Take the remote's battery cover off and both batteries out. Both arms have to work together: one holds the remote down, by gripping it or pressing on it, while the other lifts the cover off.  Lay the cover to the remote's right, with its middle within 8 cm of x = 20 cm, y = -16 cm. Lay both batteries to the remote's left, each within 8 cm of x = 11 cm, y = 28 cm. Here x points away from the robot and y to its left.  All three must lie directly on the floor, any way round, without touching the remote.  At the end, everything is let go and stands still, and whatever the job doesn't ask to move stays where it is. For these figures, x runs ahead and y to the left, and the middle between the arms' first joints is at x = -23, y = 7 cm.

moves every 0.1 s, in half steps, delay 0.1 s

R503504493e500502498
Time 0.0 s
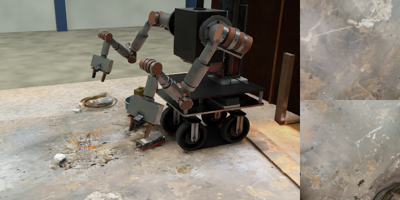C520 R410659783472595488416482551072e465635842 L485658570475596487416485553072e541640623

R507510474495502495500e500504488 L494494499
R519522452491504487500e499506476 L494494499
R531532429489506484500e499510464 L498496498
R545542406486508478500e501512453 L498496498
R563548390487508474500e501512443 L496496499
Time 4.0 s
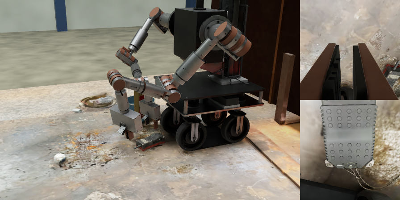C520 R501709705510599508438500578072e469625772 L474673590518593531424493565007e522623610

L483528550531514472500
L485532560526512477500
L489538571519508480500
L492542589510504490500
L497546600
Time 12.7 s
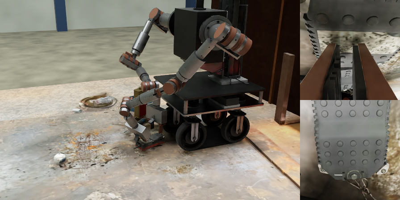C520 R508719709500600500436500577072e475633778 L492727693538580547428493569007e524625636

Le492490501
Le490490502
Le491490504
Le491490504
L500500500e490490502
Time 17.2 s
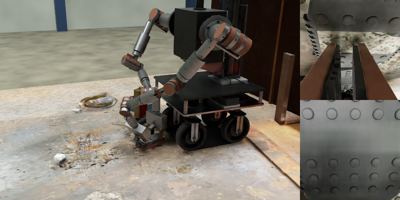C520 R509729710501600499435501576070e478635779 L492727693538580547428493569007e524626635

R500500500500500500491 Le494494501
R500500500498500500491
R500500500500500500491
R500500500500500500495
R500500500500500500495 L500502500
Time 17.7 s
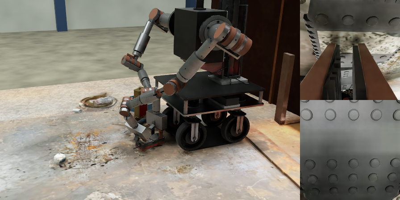C520 R509729710501600499435502576066e478635779 L492727693538580547428493569007e524626635

R500500502500500500495
R500500500500500500506
hold
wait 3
R500494500 L500500500
R500488500
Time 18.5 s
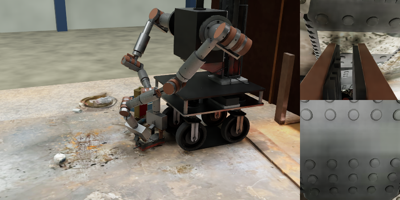C520 R509729710501600499435501576066e478635779 L492727693538580547428493569007e524625635

R500478500
R500470500
R498462498
R498456498 L500498500
R500476498
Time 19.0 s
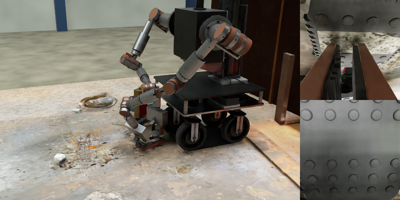C520 R510720710501600500435501576066e475634779 L491727693538580547428493569007e524625635

R500496498 Le494494503
L500500500e494492503
Le494494501
hold
hold
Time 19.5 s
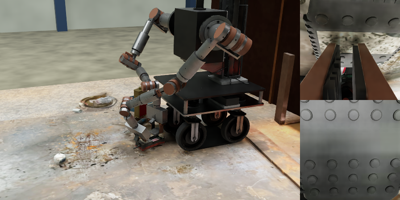C520 R509719710501600499434501575066e474633780 L491727693538580547428493569007e524626635

L500502500
R484500513 Le490490502
R467500529
R446502547 L496476491
R430502560 L493454483
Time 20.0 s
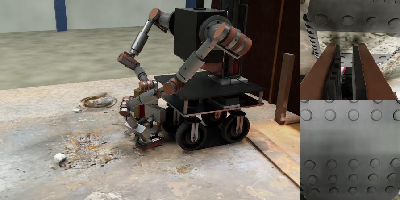C520 R503719716502600499434501576066e469632786 L491725693538580547428493569007e525627632

R417504558 L486448456500500500540e521532437
R412504551 L483440430500500498540e507520421
R402508543 L476456405498500500540
R402508531 L472474397500500502525
R400510519 L472478395500500500510
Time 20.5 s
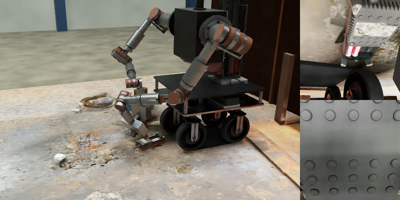C520 R480721728502600499434502575066e457628799 L487713673539579547429494570070e528632616

R398512509 L472478393
R397512503 L471474391
R398512501 L472476393
R400514501 L472476395
R400512499 L472474393
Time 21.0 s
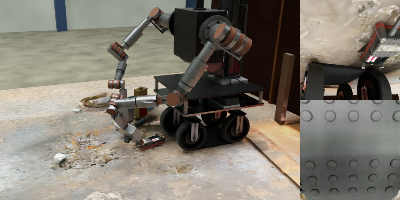C520 R453725729502600500434501575066e452624801 L479706645539579547429494570072e525627601

R413518500 L473476399
R424524498 L474476407
R455532498 L480480428
R478540500 L483486444
R489536498 L488490459
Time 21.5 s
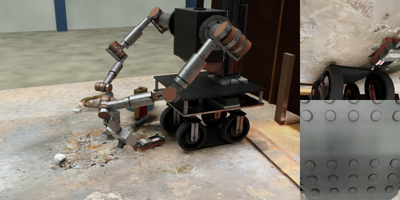C520 R435732729501600500435501576066e452622796 L474701622539579546429494570072e519618592

R500530498 L490490469
R502524500 L494494477
R502518502 L494494481
R502508500 L496496491
hold
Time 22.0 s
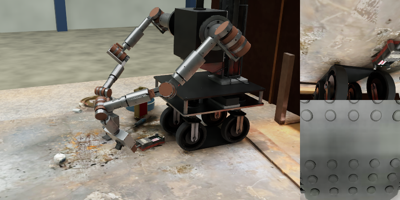C520 R435737729501600500435501576066e455624793 L473700617539580547429494570072e516614591

hold
hold
R500500500500500500514
R500500500500500500507
hold
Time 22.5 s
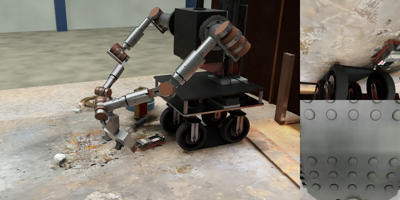C520 R435738729501600499435501576072e455624792 L473700617539580547429494570072e516613590

hold
hold
hold
R500476500
R500450500
R502434500
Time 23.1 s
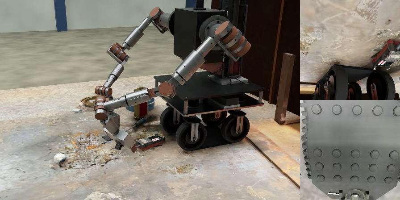C520 R436733728502600499435502576072e453623795 L473700617539580547428494570072e516613590

R504428499
R542446486491500496460
R581466476484500489460
R604484478485500487469
R607496474485500487485
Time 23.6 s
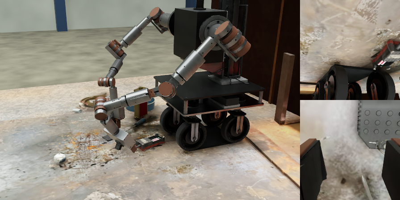C520 R450720724508599491436512576028e450622804 L473700617539580547428494570072e516613590

R613500472483500485494
R613500474483500485500
R615500474483502485500
R613500474485502487500
R609500473485500487500
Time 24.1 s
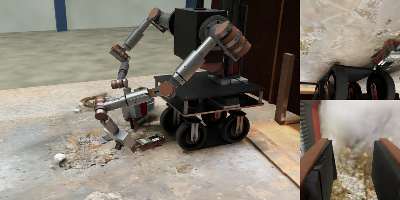C520 R480719716520595475440532573023e457630809 L473700617539580547428494570072e516613590

R607500474485500487500
R584504480488500488500
R566506483490500492500
R542518486
R522528488
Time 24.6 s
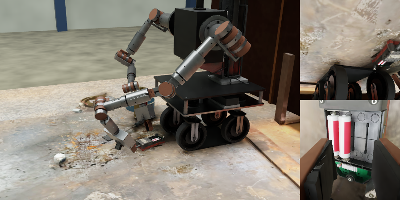C520 R501721710528589465443545569023e464636810 L473700617539580547428494570072e516613590

R512526490
R509520492
R506510497
hold
hold
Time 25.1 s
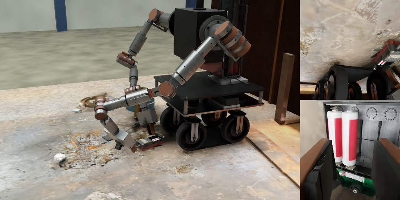C520 R502725709528589465443545569023e468638807 L473700617539580547428494570072e516613590

hold
R505510493502504500500
R510520488502506498500
R512520488
R509520492
R507516493
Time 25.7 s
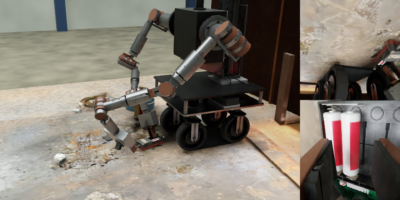C520 R504730707528589465445545571023e471639805 L473700617539580547428494570072e516613590

R505512495
R504506497
hold
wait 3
R502502498
R502506498
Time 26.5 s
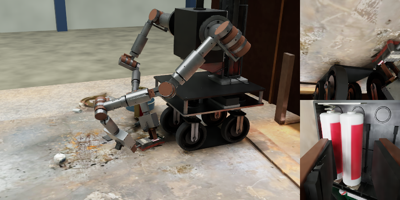C520 R505732706528589465445545571023e472640804 L473700617539580547428494570072e516613590

R500506500
R500502500
hold
R498502502500500502492
R497502505500500502492
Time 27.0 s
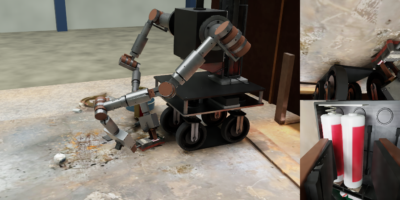C520 R505732705528589465445545571019e473640803 L473700617539580547428494570072e516613590

hold
hold
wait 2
R500500500500502500494
R500500500500500500494
hold
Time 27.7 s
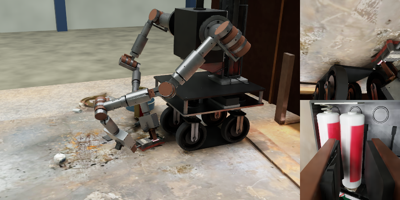C520 R505732705528589465445545571014e473640804 L473700617539580547428494570072e516613590

hold
hold
R500500500500500500507
hold
hold
R500502500
R500500500
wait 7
R498496500
R498490502
R497476505
R495466505
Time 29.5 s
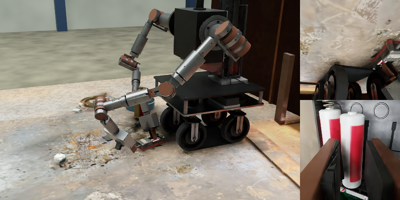C520 R505730706528589465445545571014e472640804 L473700617539580547428494570072e516613590

R494466503
R498466500
R498482500
R498496498
hold
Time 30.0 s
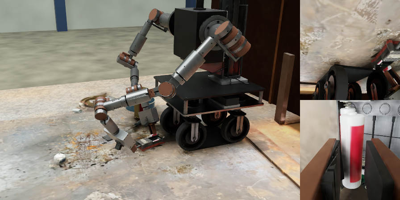C520 R504724707528589465445545571014e469638805 L473700617539580547428494570072e516613590

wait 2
R499500486496498503500
R496498470495496505500
R495498450494494509500
R494498434490492514500
R496496427489490516500
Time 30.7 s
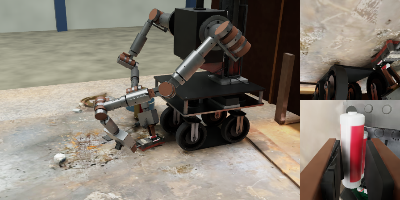C520 R503724697523589462439544566014e470638799 L473700617539580547428494570072e516613590

R494496426489490516500
R494494426488490514500
R494496426489490516500
R494496426489490516500
R496496423489490516500
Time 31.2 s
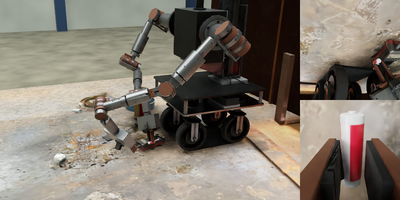C520 R500723678513588454426540555014e476636784 L473700617539580547428494570072e516613590

R494498426489490516500
R494496428488490514500
R496514438492494512500
R499530443494496509500
R505534462
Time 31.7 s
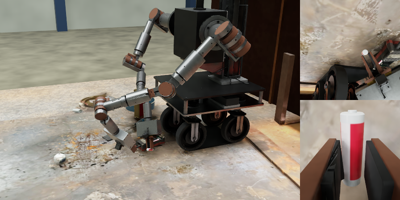C520 R498727660505584447417534545014e484632770 L473700617539580547428494570072e516613590

R506532477
R505526485
R504522491
R505514493
R503510495
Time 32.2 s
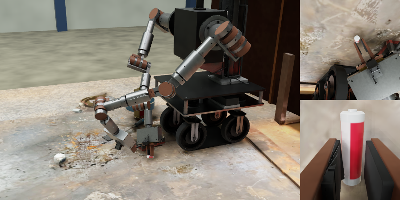C520 R499733656505584446417534545014e492629761 L473700617539580547428494570072e516613590

R501504496
hold
hold
hold
hold
R500500500500500500514
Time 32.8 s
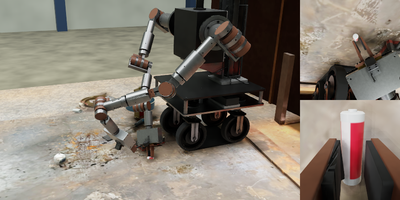C520 R499734655505584446417534545014e494629759 L473700617539580547428494570072e516613590

R500500500500500500508
hold
hold
hold
hold
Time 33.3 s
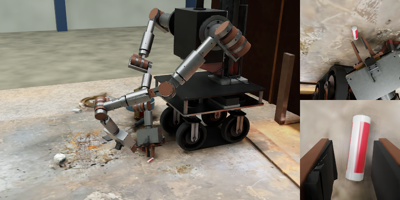C520 R499734655505584446417534545023e491629761 L473700617539580547428494570072e516613590

hold
R500476508
R499450516
R493440528
R493438540500498500500
R498460576508506488500
R508482604516514477500
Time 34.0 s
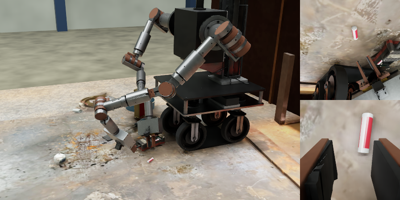C520 R500719665508585448421537548023e478632775 L473700617539580547428494570072e516613590

R510494618518516474500
R509502621518516474500
R507504615518514474500
R507504611518514476500
R507506590515512481500
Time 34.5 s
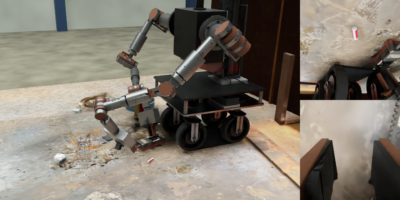C520 R503719696523589461439544566023e468636796 L473700617539580547428494570072e516613590

R508506572511510484500
R507520535506506491500
R509532502
R509526494
R509520492
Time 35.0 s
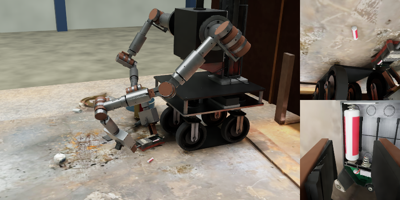C520 R505724705528589465446545571023e467637804 L473700617539580547428494570072e516613590

R505510495
hold
hold
hold
R501510496498500502500
R502520489498498502500
